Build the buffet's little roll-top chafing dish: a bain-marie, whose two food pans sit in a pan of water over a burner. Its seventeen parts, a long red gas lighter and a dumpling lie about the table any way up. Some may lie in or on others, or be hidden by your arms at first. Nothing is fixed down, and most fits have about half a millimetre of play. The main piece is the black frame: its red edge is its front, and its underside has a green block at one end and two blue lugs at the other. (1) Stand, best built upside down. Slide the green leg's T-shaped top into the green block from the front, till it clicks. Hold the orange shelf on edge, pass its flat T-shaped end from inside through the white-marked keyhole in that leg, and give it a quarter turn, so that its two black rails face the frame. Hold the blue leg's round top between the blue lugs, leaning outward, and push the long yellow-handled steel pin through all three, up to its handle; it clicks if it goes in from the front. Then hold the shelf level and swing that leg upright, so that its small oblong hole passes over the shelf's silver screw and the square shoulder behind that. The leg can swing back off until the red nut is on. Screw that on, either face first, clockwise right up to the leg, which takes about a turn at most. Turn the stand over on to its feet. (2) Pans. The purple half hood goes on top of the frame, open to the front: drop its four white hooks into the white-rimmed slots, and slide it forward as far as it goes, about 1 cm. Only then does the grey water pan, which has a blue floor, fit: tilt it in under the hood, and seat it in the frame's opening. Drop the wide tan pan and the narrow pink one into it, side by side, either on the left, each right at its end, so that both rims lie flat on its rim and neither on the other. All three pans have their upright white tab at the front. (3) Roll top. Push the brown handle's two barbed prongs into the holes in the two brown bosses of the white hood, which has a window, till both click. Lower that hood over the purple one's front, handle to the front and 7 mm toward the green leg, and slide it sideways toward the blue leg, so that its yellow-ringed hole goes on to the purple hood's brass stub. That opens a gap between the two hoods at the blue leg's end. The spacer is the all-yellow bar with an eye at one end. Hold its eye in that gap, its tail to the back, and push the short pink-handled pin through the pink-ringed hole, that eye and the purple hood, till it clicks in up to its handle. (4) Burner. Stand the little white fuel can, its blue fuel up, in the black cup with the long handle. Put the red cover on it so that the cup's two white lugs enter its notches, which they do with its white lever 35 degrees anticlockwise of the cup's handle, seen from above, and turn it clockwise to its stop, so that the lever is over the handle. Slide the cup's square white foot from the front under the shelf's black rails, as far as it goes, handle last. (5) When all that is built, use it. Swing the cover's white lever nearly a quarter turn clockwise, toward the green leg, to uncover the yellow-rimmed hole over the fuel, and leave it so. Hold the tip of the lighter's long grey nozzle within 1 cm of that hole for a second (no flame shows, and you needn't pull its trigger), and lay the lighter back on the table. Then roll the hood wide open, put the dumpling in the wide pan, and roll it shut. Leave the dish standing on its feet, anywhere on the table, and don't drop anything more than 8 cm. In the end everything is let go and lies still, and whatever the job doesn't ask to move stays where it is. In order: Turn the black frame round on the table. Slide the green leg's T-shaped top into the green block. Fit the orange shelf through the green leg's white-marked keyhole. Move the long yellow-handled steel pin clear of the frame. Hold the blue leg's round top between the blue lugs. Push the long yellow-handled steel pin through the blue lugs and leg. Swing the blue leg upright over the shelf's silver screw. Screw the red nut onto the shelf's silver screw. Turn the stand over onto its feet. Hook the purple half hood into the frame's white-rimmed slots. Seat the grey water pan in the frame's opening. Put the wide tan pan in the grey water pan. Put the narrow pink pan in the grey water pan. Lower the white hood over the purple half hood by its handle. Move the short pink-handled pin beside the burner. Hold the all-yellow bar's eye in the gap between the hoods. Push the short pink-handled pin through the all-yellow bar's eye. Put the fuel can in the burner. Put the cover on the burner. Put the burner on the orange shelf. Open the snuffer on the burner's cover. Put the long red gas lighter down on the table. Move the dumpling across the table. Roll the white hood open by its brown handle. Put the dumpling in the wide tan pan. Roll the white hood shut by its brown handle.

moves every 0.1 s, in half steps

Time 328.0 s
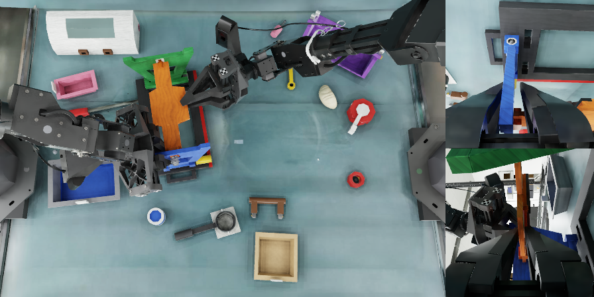C576 R477671314409499459501600495005 L472678290541591506482501598013

R494498484500502500496 L501498496503500500500
R494498481 L500498493509500501500
R495498482 L500500493502502501500
R498498482500494500496 L500500493493504500500
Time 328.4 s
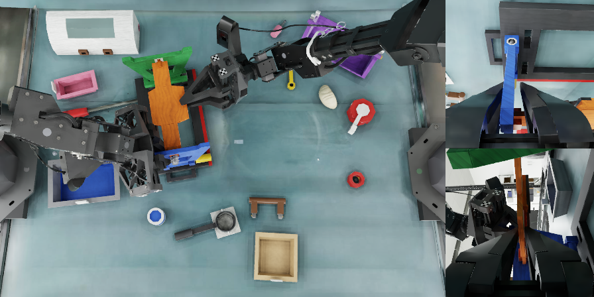C576 R477671314408499460501600495005 L472678290540591508481500598013

R500498483500494500496 L502500494491504499500
R500498483500492500496 L501498496
R499498484
R496498485500496500496
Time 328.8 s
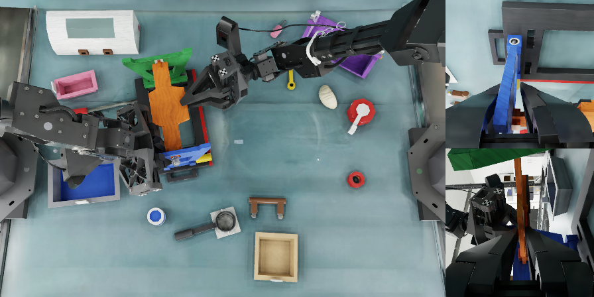C576 R477671313409499460501600495005 L472678290541591505482503598013

R498498486
R498498486
R498498486
R498498486
R498498486
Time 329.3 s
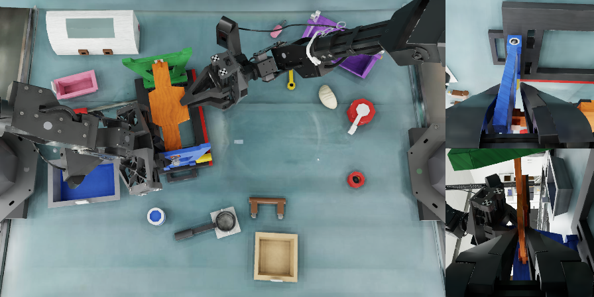C576 R477671313409499460501600495005 L472678290541591504482503598013

R498498486
R498500486
R496500488
R496500488
R496500488
R496500488
R498500489
R498500489
R497498490
R497498490
R499500492
R499500492
R499500492
R499500492
R499500492
R499500492
R497500493500500503496 L500502500504498501500
R496500495 L501500498509498501500
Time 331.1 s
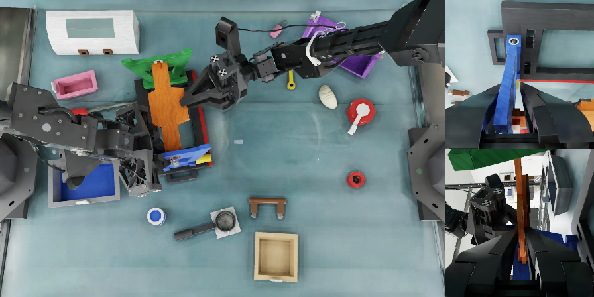C576 R477670313409499459501600495005 L472678289541591506482502598013

R493500495499504502496 L500502500502500501500
R493500500498508503496 L500502503494502498500
R494500501498506503496 L501500506492500497500
R498498503 L503500510494498498500
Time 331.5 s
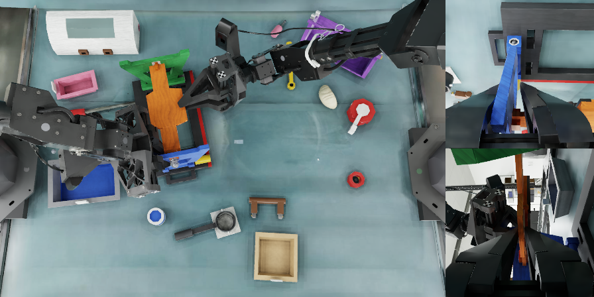C576 R476670313408498461500600495005 L472678289541591504483504598013

R502500501499498502496 L504500505503498500500
R503502502497496500496 L503500502509498501500
R503500502 L504500505503500500500
R503502502 L503500507494500498500
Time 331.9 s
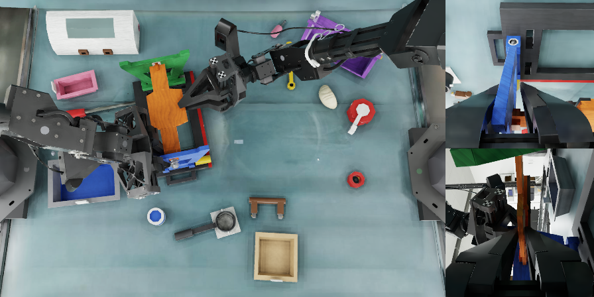C576 R476670312409498460500600495005 L472678288541591504483503599013

R501502506 L503500510493498500500
R498500506499504502496 L502500511496496499500
R500500507 L502500511
R500502507 L502500511
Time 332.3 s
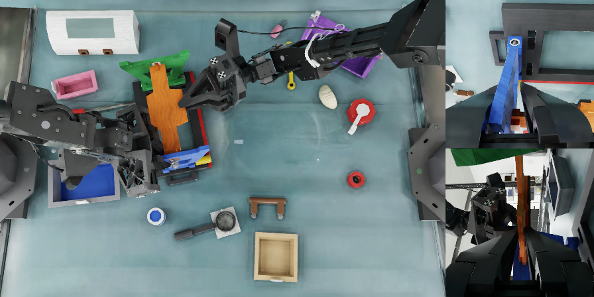C576 R476670312408498460500600495005 L472678288541591502483506598013

R499500504 L502500511
R499500504 L502500511
R499500504 L502500511
R499500504 L503500510
R499502504 L503500510
R499502504 L503500510
R499500504 L503500510
R502502504 L503500510
R502502504 L503500510
R499502504 L503500510
R500502503 L503500510
L502500511
R500502503 L503500510
R500502503497500500519 L503500510498498499513
R500502503497500500519 L503500510498498499513
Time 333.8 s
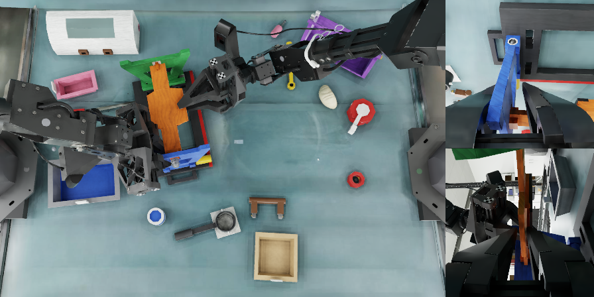C576 R476670312409498460500600495009 L472678289541591502483506598018

R501502508497502500514 L502500504498498499507
R506504533498508499500 L501502491
R506506536498508499500 L501500491
R506506536498508499500 L500502493
R506506536500508500500 L501502491
R506504536500508500500 L501502491
R506506536498508499500 L500502493
R506506536500508500500 L501502491
R506506536498508499500 L501502491
R506506536500508500500 L501502491
R506506536500508500500 L501502491
R506506536500508500500 L501502491
R506506536498508499500 L501500491
R506508536498508499500 L502500494
R505508535498508499500 L500502493
R505508535498508499500 L500500493
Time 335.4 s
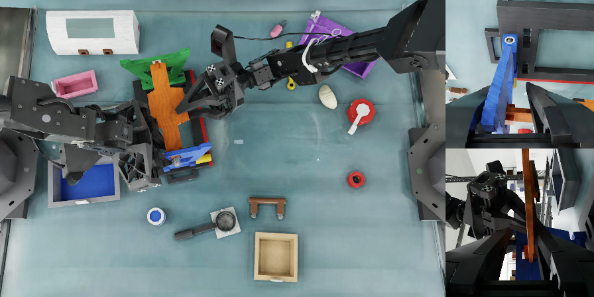C576 R476669308410497457499600494023 L472678291542591502481506598025

R505508535498508499500 L502500494
R506508533500508497500 L502500494
R506508533500508497500 L502500494
R506508533500508497500 L502500494
R506506533498508499500 L500502493
R505506535500508500500 L502500494
R505506531498508499500 L502500494
R505506528500506500500 L502500494
R503504527500506500500 L502500494
R504504525500506500500 L501500496
R504504525500506500500 L501500496
R503504527500506500500 L501500496
R504504525500506500500
R503504527500506500500
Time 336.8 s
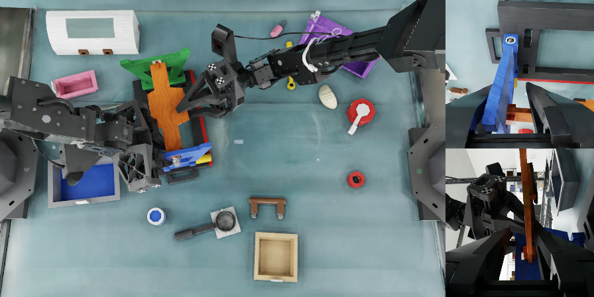C576 R476670309410497457500600494023 L472678291542591502481506598025

R504504525500506500500
R504504525500506500500
R503504527500506500500
R503504527500506500500
R528506537500506500525 L493482500
R552504548500506500525 L486464500
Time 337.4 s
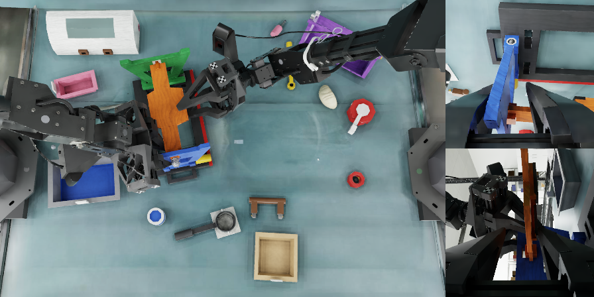C576 R478670309410497457500600494039 L471677290541591502482506598025

R577510547497510493515 L482452497
R583498541495514489500 L484452499
R573490532496512492500 L487460498
R563488518496510492500 L493474500
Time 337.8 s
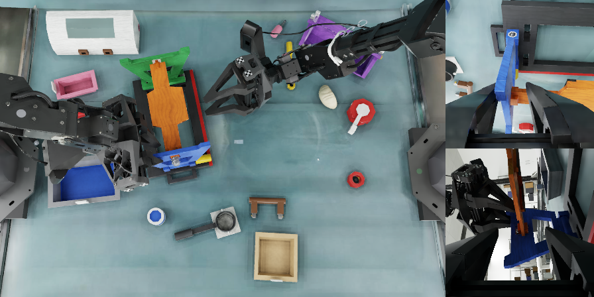C576 R490672313408502461506599490047 L468671290541591502482506598025

R555490509496510492500 L498486499
R548490509497512493500 L503492500
R539494510497510493500 L504492501
R534496514497510493500 L502494501
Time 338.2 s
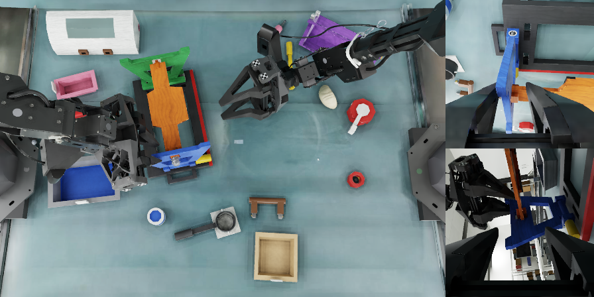C576 R496672311407505463510599488047 L468670290541591502482506598025

R529496518498510496500 L502494501
R526496516498510496500 L502494501
R524496514498510496500 L502496501
R523496516498508496500 L503494500
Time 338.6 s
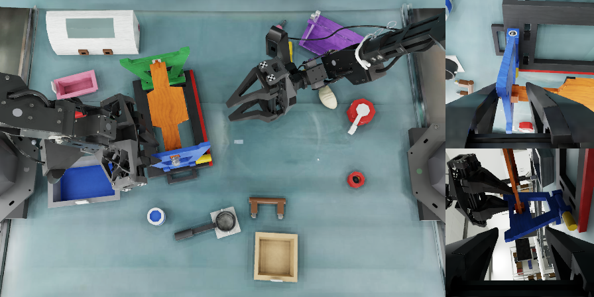C576 R499672310407507465513598486047 L468670290541591502482506598025

R525496517498508496500 L503494500
R519498518500508497500 L503494500
R513498519498508499500 L503494500
R509498519500506500500 L502494501
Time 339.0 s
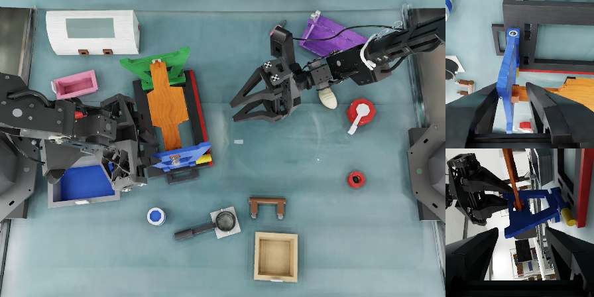C576 R501672310406508466514598486047 L468670290541591502482506598025

R509496519500506500500 L503494502
R509496519500506500500 L502496501
R509496519500506500500
R509498519500506500500
R508496520500506500500
R507500515 L502496501
R505498511
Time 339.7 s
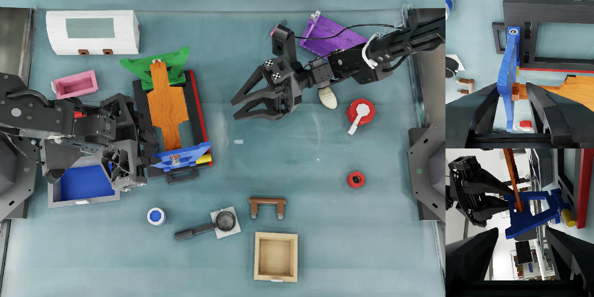C576 R502672311406509467514598486047 L468669290542591502482506598025

R505498511
R505498511
R505498511
R505500511
R505500511
R505498511
R503498510
R503500510
R504500508
R504500508
R503500510
R503500510
R503500510
R503500507
R503500507
R502500504
